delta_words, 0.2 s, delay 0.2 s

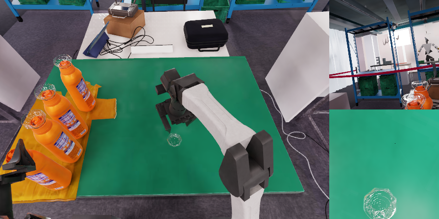R 48 610 347, -10 97 21, 92 1 40, 74. L -397 401 175, -28 -36 89, 93 15 35, 74. Camera 727, -1 81 58, 100 1 0

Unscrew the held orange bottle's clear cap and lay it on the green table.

done
